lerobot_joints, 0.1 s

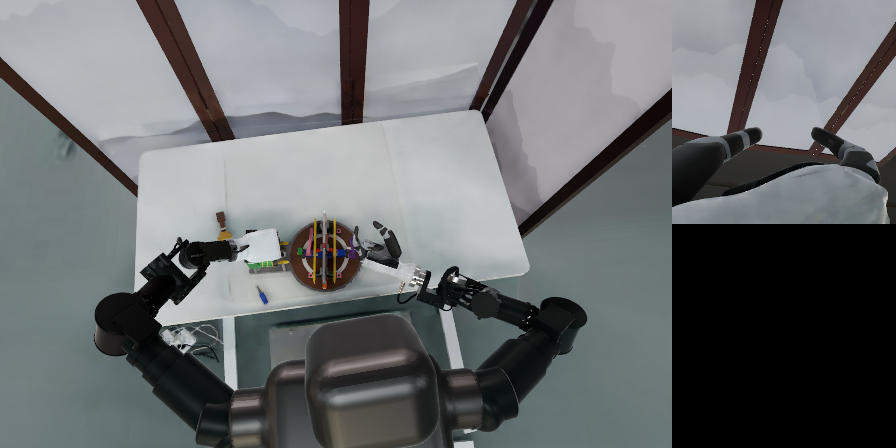R joints 39 -42 21 107 122 4 -22, 396 -72 282, 97 15 21, -7 94 -35, 38, tips -32 127 185, -37 179 193, -34 130 137, -57 133 135, -75 133 133. L joints -84 47 22 -80 112 20 -35, 383 183 135, -7 -2 -100, -1 -100 2, 12, tips 46 133 179, 52 162 187, 48 129 136, 70 130 131, 89 132 128. Camera 40 19 1244, 36 -2 -93, -8 -100 -2
{"right_j1.pos": 38.9, "right_j2.pos": -42.4, "right_j3.pos": 20.5, "right_j4.pos": 106.8, "right_j5.pos": 121.8, "right_j6.pos": 4.3, "right_j7.pos": -22.4, "right_grip.pos": 42, "right_thumb_x.pos": -31.6, "right_thumb_y.pos": 126.5, "right_thumb_z.pos": 185.4, "right_index_x.pos": -36.8, "right_index_y.pos": 179.3, "right_index_z.pos": 192.9, "right_middle_x.pos": -34.4, "right_middle_y.pos": 130.3, "right_middle_z.pos": 137.1, "right_ring_x.pos": -57.1, "right_ring_y.pos": 132.6, "right_ring_z.pos": 135.4, "right_little_x.pos": -75.4, "right_little_y.pos": 132.6, "right_little_z.pos": 133.3, "left_j1.pos": -83.9, "left_j2.pos": 47.1, "left_j3.pos": 21.9, "left_j4.pos": -80.3, "left_j5.pos": 111.5, "left_j6.pos": 20.5, "left_j7.pos": -34.9, "left_grip.pos": 13, "left_thumb_x.pos": 45.6, "left_thumb_y.pos": 132.8, "left_thumb_z.pos": 179.5, "left_index_x.pos": 52.2, "left_index_y.pos": 162.4, "left_index_z.pos": 187.4, "left_middle_x.pos": 47.9, "left_middle_y.pos": 129.1, "left_middle_z.pos": 135.6, "left_ring_x.pos": 69.6, "left_ring_y.pos": 130.2, "left_ring_z.pos": 131.1, "left_little_x.pos": 88.6, "left_little_y.pos": 132.1, "left_little_z.pos": 128.1}

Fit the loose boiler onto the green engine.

{"right_j1.pos": 38.9, "right_j2.pos": -42.4, "right_j3.pos": 20.5, "right_j4.pos": 106.8, "right_j5.pos": 121.8, "right_j6.pos": 4.3, "right_j7.pos": -22.4, "right_grip.pos": 47, "right_thumb_x.pos": -31.4, "right_thumb_y.pos": 127.2, "right_thumb_z.pos": 185.1, "right_index_x.pos": -36.7, "right_index_y.pos": 178.5, "right_index_z.pos": 192.8, "right_middle_x.pos": -34.4, "right_middle_y.pos": 130.3, "right_middle_z.pos": 137.1, "right_ring_x.pos": -57.1, "right_ring_y.pos": 132.6, "right_ring_z.pos": 135.4, "right_little_x.pos": -75.4, "right_little_y.pos": 132.6, "right_little_z.pos": 133.3, "left_j1.pos": -83.9, "left_j2.pos": 47.1, "left_j3.pos": 21.9, "left_j4.pos": -80.3, "left_j5.pos": 111.5, "left_j6.pos": 20.5, "left_j7.pos": -34.9, "left_grip.pos": 21, "left_thumb_x.pos": 45.7, "left_thumb_y.pos": 132.6, "left_thumb_z.pos": 179.6, "left_index_x.pos": 52.2, "left_index_y.pos": 162.5, "left_index_z.pos": 187.4, "left_middle_x.pos": 47.9, "left_middle_y.pos": 129.1, "left_middle_z.pos": 135.6, "left_ring_x.pos": 69.5, "left_ring_y.pos": 130.2, "left_ring_z.pos": 130.9, "left_little_x.pos": 88.6, "left_little_y.pos": 132.1, "left_little_z.pos": 128.1}
